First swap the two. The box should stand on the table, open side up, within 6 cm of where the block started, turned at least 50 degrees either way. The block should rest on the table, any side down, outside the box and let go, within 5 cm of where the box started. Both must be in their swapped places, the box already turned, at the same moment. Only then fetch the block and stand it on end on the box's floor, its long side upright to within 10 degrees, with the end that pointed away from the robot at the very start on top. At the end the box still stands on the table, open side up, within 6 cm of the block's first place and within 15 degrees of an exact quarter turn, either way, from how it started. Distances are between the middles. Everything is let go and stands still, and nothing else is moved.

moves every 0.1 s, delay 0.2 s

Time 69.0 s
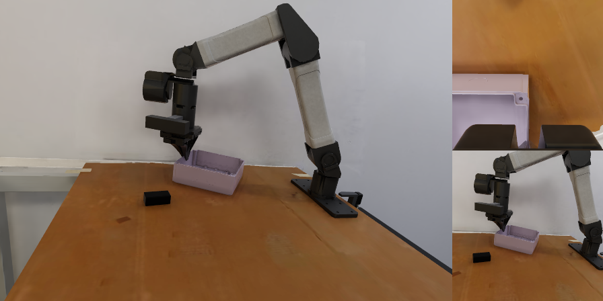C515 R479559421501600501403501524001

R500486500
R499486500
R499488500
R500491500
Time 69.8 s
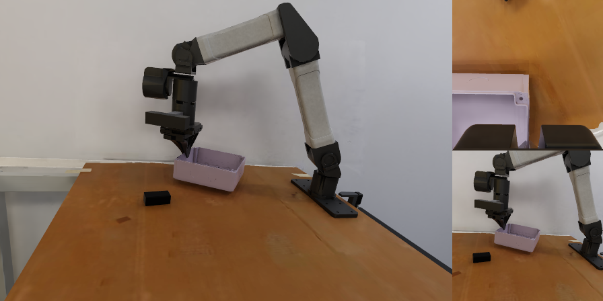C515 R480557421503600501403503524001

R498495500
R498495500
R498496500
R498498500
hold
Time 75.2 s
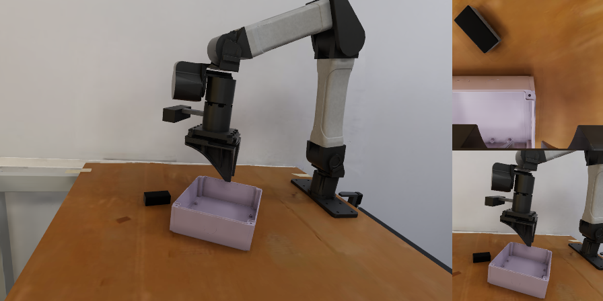C515 R505550381499600500521500598038

R482503499503480494500
R475498498502478496500
R474493497500482500500
R469494496500479501500
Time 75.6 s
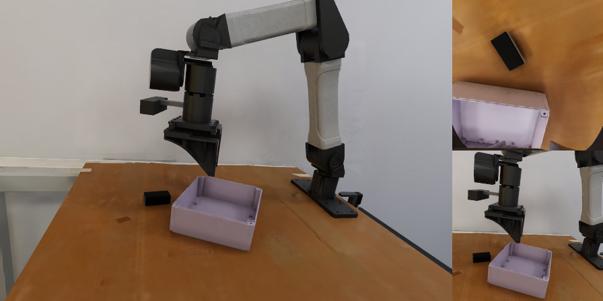C515 R496548379503600501501499600055

R470495497500477499500
R474496497501481499500
R472499497500480500500
R478497498501480498500
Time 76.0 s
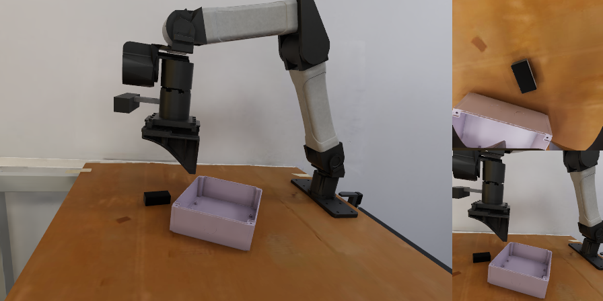C515 R485548377500600501486500599055

R476496497501481499500
R480502498500484499500
R490507501501487498500
R495509502501490497500
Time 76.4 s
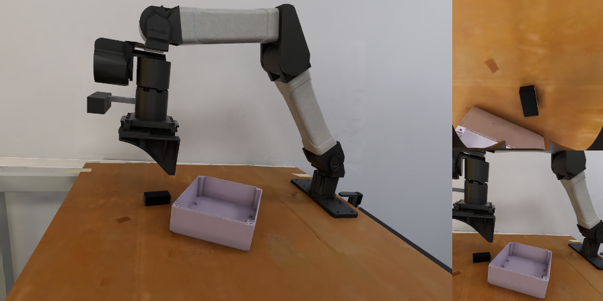C515 R476549375499600500470500596055

R495508501501492498500
R493506500500493499500
R493504500500494500500
R492503499500494501500
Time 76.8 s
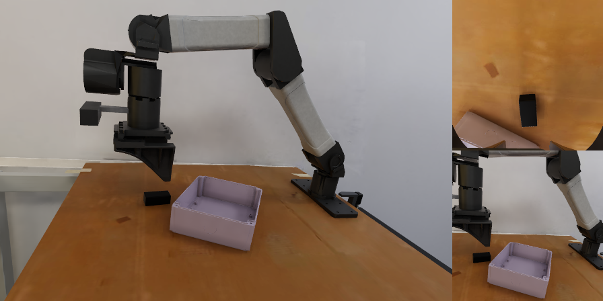C515 R474553375502600501463500593055

R492504499500494501500
R491504499500495501500
R492502499500496502500
R493500499499496502500
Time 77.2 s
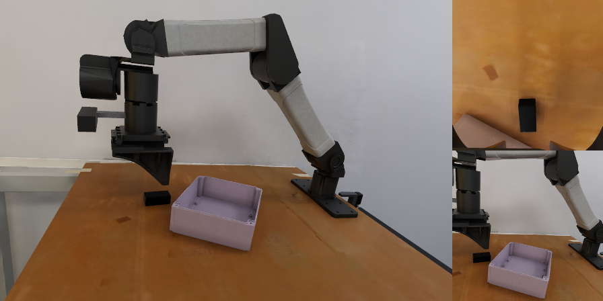C515 R473555375503600501460500592055

R495498499500497502500
R495498500500497501500
R496498500
R496497500
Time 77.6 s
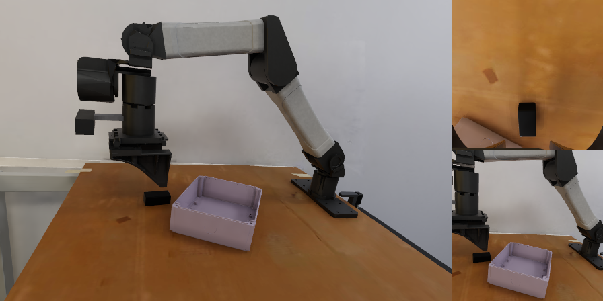C515 R473556375503600501459500591055

R498498500
hold
hold
hold
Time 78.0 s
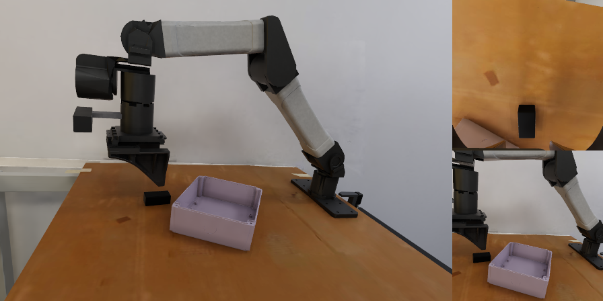C515 R471555374501600501457500590055

hold
hold
hold
hold
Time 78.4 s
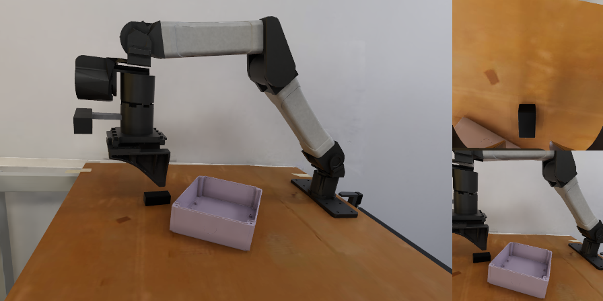C515 R472555374502600501456500590055

R501514500
R502529499
R503529499
R501526499
R495521498498500504500
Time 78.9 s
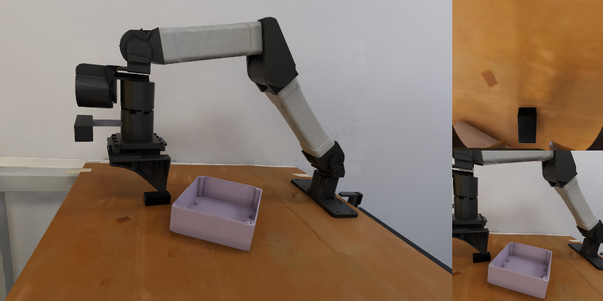C515 R474561375505600502456500590054

R494516498498500504500
R497510499499500503500
R496503499
R498502500
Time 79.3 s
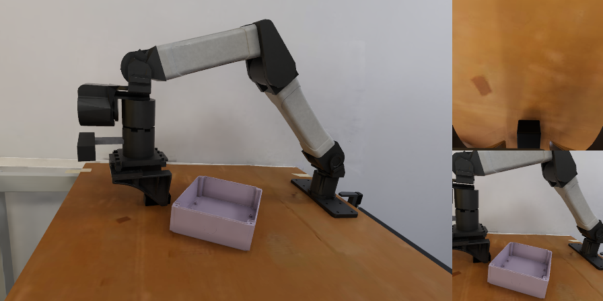C515 R473566374503600502456500590054

hold
hold
R501500501500501500460
R500498500500501501460
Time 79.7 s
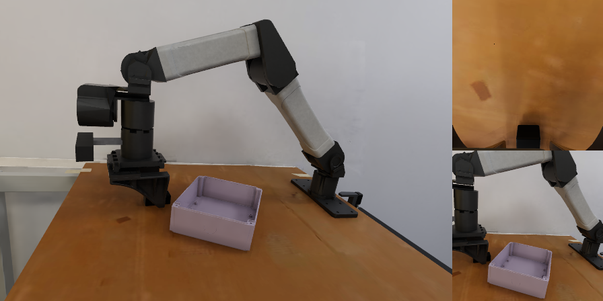C515 R473567374502600501456500590054

R499497500499500501460
R499497500499500501478
R499497500500501501479
R499497500500501501479
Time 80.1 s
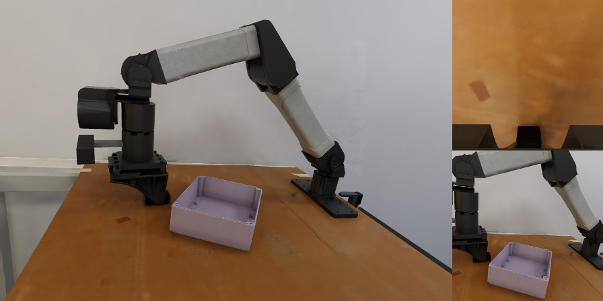C515 R473568374502600501456500590022

R499497500
R499480500
R499464500
R499444500
R498428500
R502444501
R509466503
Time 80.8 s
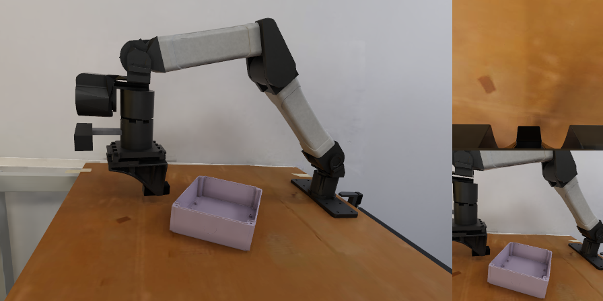C515 R471559374501600501456500590022

R515490506502500494490
R513500505502500493490
R508501503502500495490
R506501502501500496490
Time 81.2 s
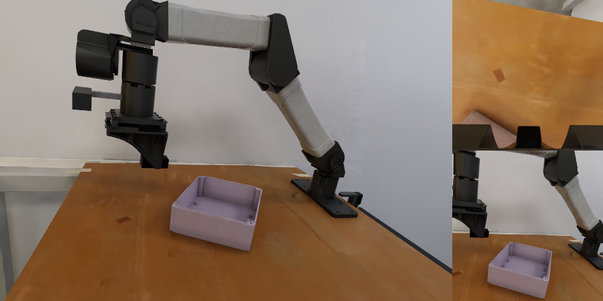C515 R471548373498600500456499590022

R503501502
hold
R498502500
R498504499
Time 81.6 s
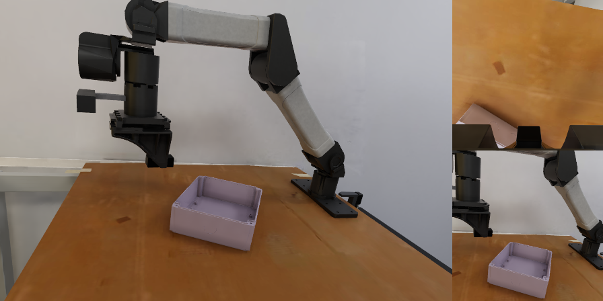C515 R473547374501600501456500590022

R499505499
R499505500
R499504500
hold
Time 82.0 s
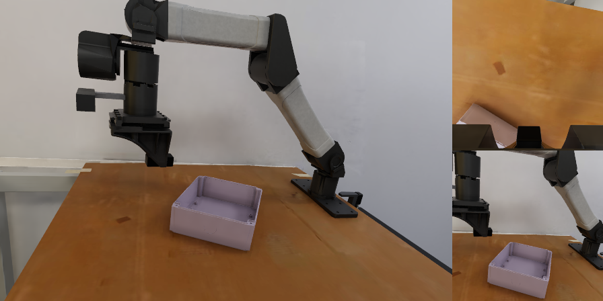C515 R473547374502600501456500590022

hold
R507500512500503501490
R514499525500507501490
R518497529500507501490
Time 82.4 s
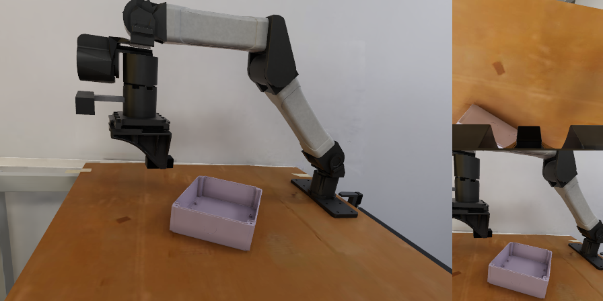C515 R473548374502600501456500590022

R515486535499510505490
R511482535498510508490
R515483537498510508490
R511487527499508507490
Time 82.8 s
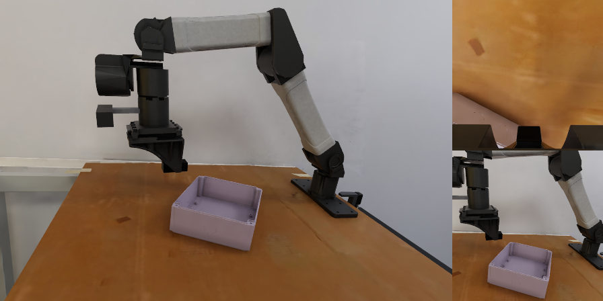C515 R480551383508600503462501593022

R512490527499508506490
R513492529499508505490
R520492535500509504490
R515490529500508504490
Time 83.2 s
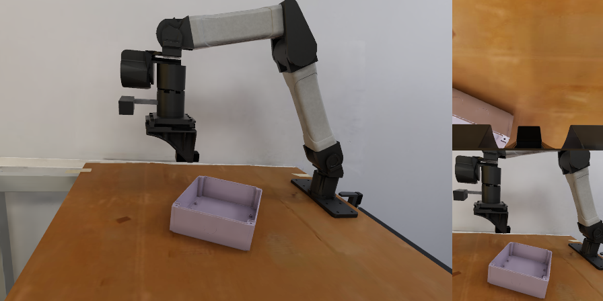C515 R485550394506600501472500596022

R515490529500507505490
R516492530500507505490
R522494536500508504490
R517493529500506504490
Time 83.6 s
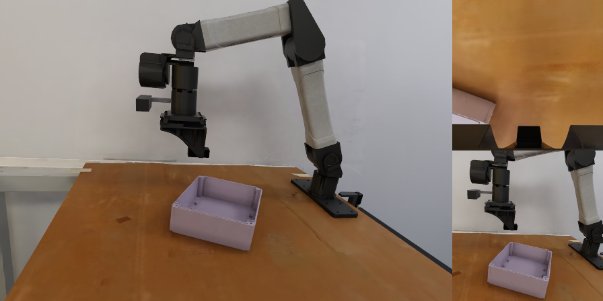C515 R490549403505600501481500598022

R512505523500505505490
R509519518500503505490
R509524515500502504490
R504530512500502504490
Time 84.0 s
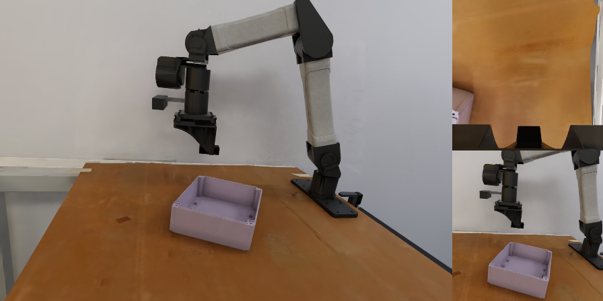C515 R496550412505600500489500599022

R497533507501501506490
R494532502501499506490
R494528501501499504490
R494524502500499503490
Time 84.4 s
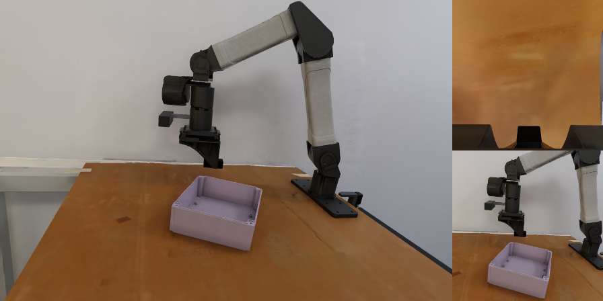C515 R499561415504600500491500600022

R496516502
R499510501
R501504500500500501531
R502503500500500501531
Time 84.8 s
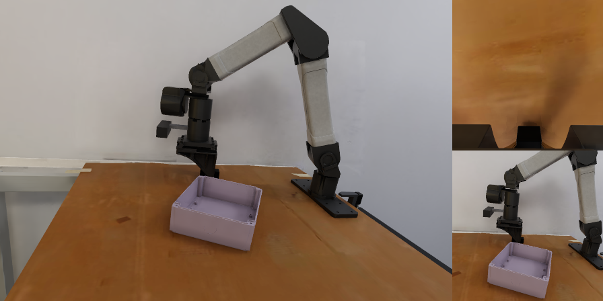C515 R497567415502600500490500600022

R504503500500500500529
R505503500500500500508
R505501500
R503500500
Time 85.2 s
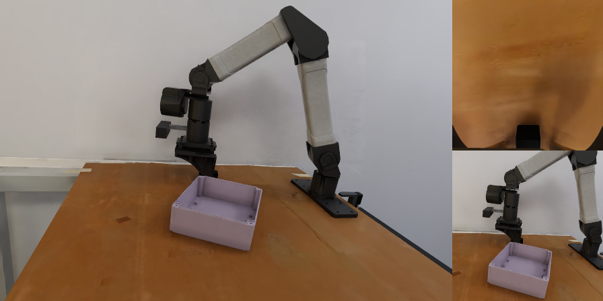C515 R497567415501600500490500600054

R503500500
R503500500
R502494500500500493500
R501487500501500488500
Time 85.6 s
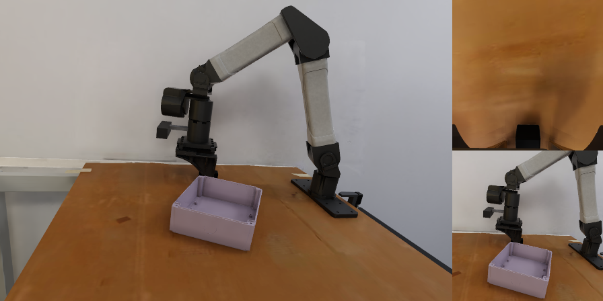C515 R497567415500600501490499600052

R498479500502500481500
R494473500503500479500
R496469500503500476500
R502467499504500474500
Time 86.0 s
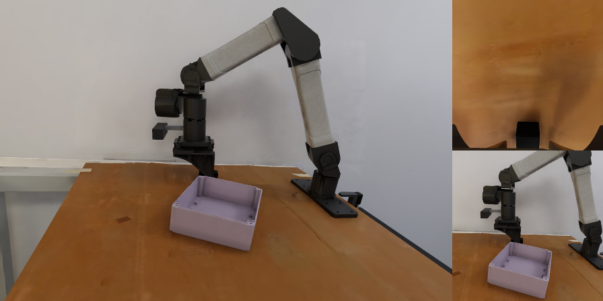C515 R496565415511599500490501600052

R510475498503501479500
R514482499503501485500
R514488499503501490500
R507491500503501494500
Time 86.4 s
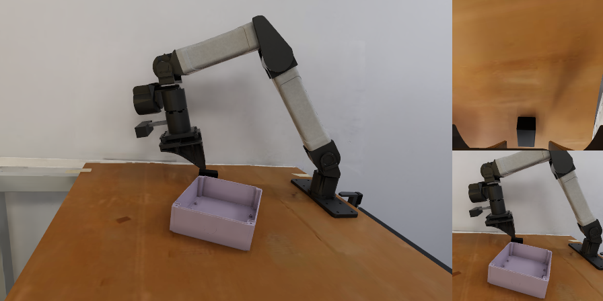C515 R492559415528596501490502599052

R500495500503500497500
R497496500
R496498500
R497499500
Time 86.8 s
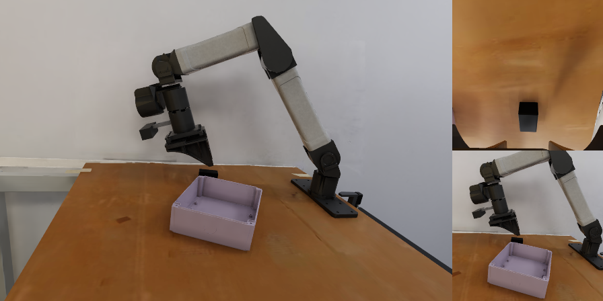C515 R496556415535594502490502600052

hold
hold
hold
hold
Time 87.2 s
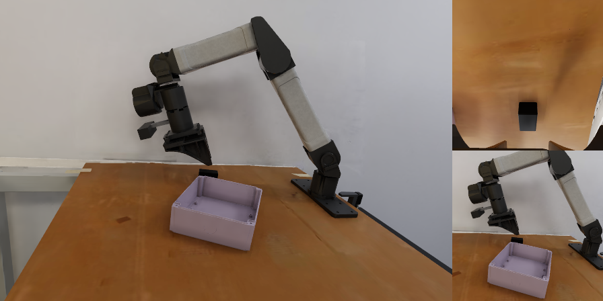C515 R495556415535593504490500600052

hold
R498512500500500498500
R497524500500500495500
R498530500500500495500
R498530499
R497518499
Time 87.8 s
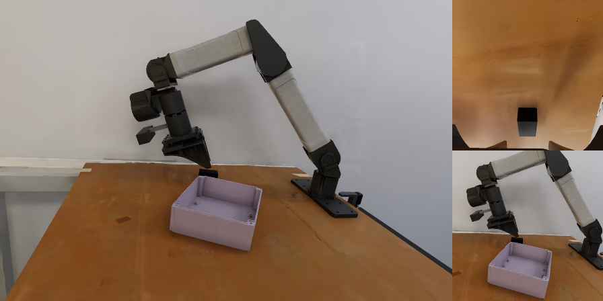C515 R495560415539592504490500600052

R498509499
R500506500
R501505500
R502504500
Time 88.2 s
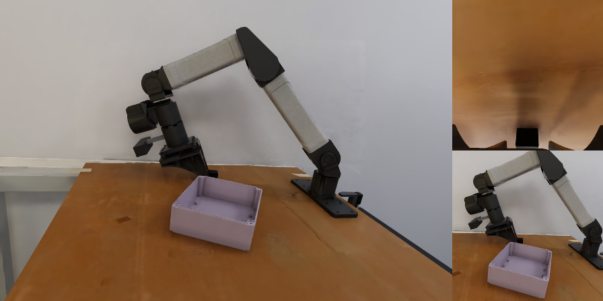C515 R494565415540592504490500600052

R502504500
R502503500500500500460
R500501500500500501460
R499500500500500501462
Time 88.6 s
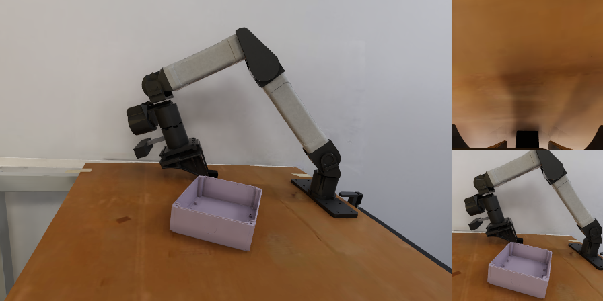C515 R494566415540591504490500600045

R499499500500500501479
R499499500500500501479
R499499500500500501479
R499483496500499506490
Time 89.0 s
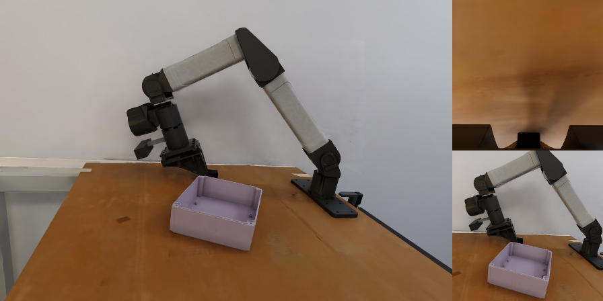C515 R494566415540591504490500600022

R499468493499498510490
R499459486498497518490
R496454480497496524490
R496456476496495526490
R494462474494494527490
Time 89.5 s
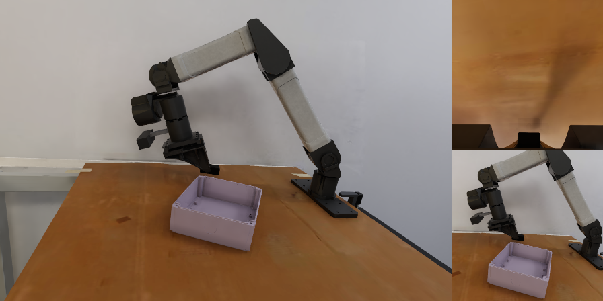C515 R495559413531595505488499599022

R494469472493494526490
R495473471493494526490
R494476468492494526490
R493480466491493526490
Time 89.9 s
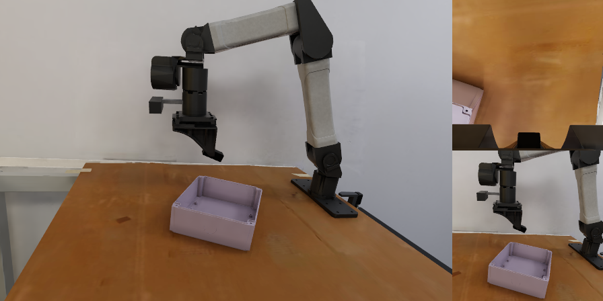C515 R496547406505600504481498598022

R492485463490493526490
R492489462490492526490
R491491460490492526490
R490491459489492526490
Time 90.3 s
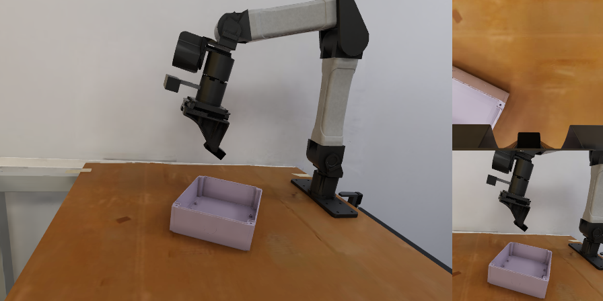C515 R497543397480598497473498596022

R489489458488492527490
R489489458487492527490
R489487458486491527490
R488486458486491527490
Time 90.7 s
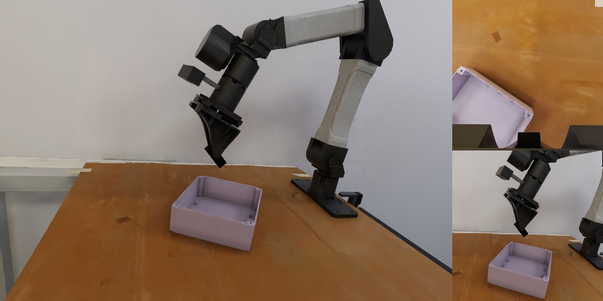C515 R498543386459590486464498593022

R488485457485491526490
R489485458485491525490
R489485469488494519490
R489484472488495518490
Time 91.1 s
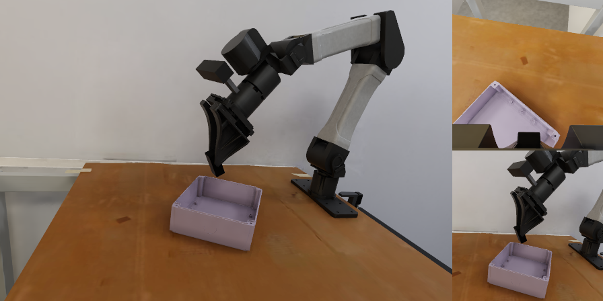C515 R498543374441576472455498589022

R489484475489496517490
R493486476489495516490
R495487480491496513490
R494490485492498512490
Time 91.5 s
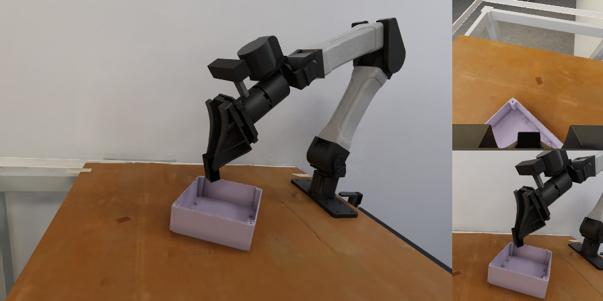C515 R497542366433563461449499586022

R494492489492499512490
R495496492492499511490
R495497494493499511490
R495495493493499511490
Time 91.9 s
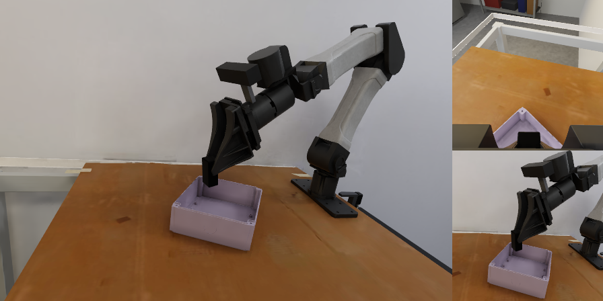C515 R497543362429554455447500585022

R495494492493499511490
R495491493494499509490
R495489495495500507490
R494488496496500505490
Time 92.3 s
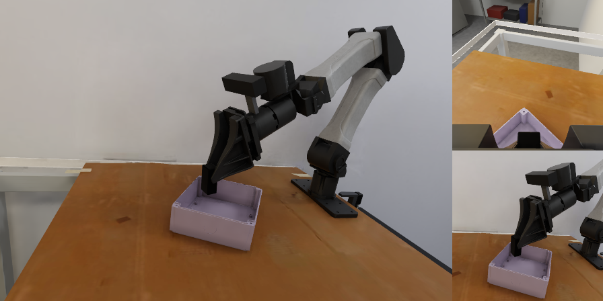C515 R497546361426547452446500584022

R496490497497500504490
R498494499
R499496499
R500497500
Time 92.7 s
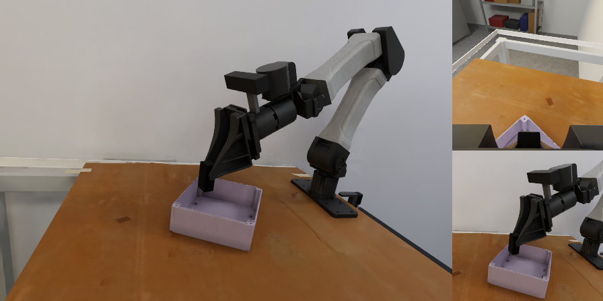C515 R495544360424542451446500584022

R500498500
hold
hold
hold
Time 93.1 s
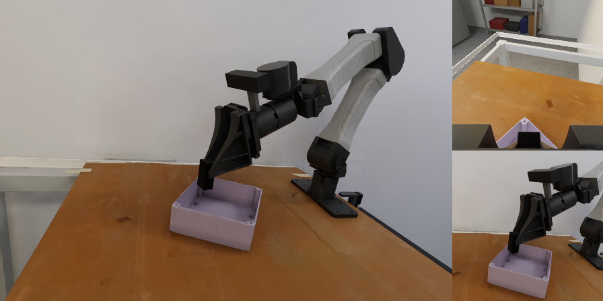C515 R495543360423540451446500584022

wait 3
R500514500
R500528500
R500542500
R499548499
R497529498
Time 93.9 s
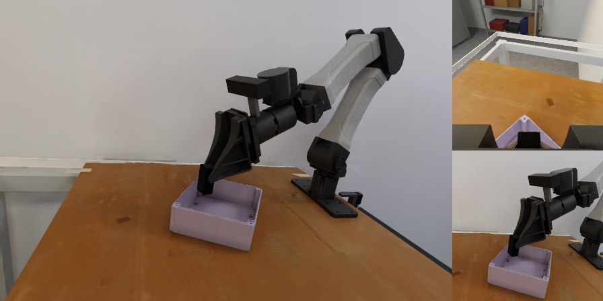C515 R496548360423541451446500584022

R493511495497500504490
R490501494497500506490
R493503496498500503490
R497504498
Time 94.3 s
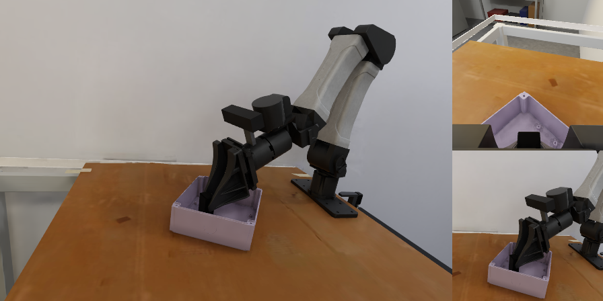C515 R497559361424543451446500584022

R498501499
R499502499
R499504500
R500504500
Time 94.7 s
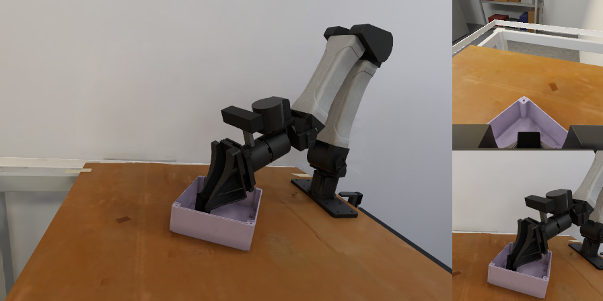C515 R496559360423540451446500584022

R500504500501500499523
R500503500501500500523
R500502500500500500522
hold
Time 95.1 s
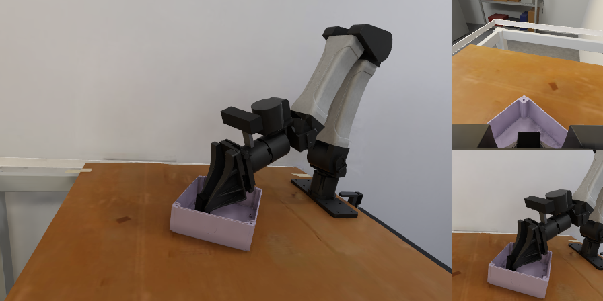C515 R495560360423541451446500584032

hold
hold
hold
R503489502501500499500
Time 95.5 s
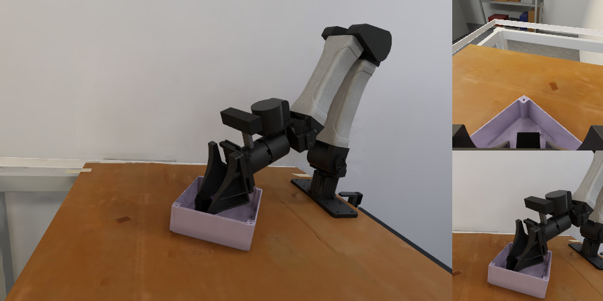C515 R495560360423540451446500584044

R505478503502500498500
R508465505503500496500
R508455505504500495500
R511454507507500490516
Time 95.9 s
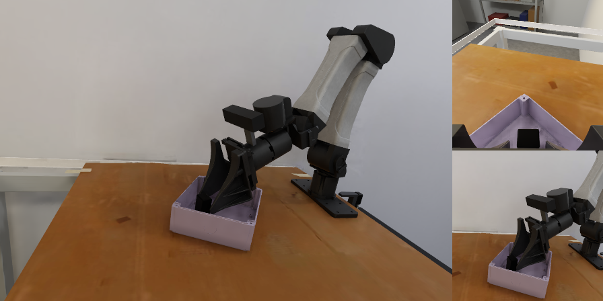C515 R497557361423541451446500584044

R518459512510500485516
R520481512510500484508
R519501512509500486500
R517517511508500488500
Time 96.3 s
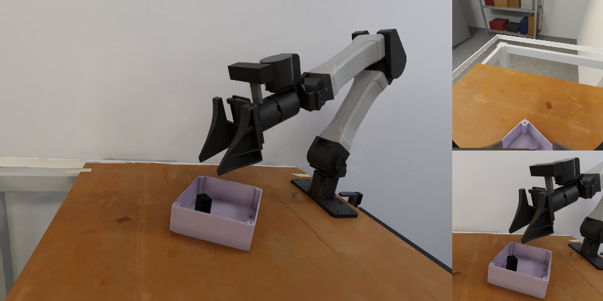C515 R496537360423541451446500584061

R514516508506500491500
R508507505504500495500
R505503503502500497500
R503499502
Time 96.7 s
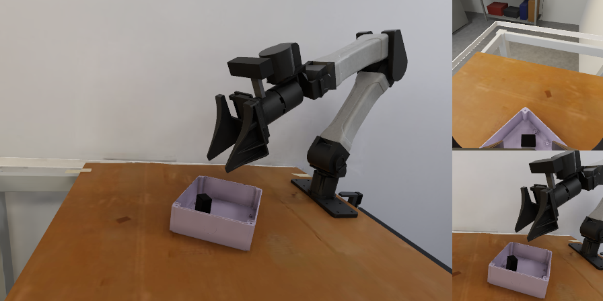C515 R500540363428552454446500584060

R500496500
R499494499
R497492498
R497492498
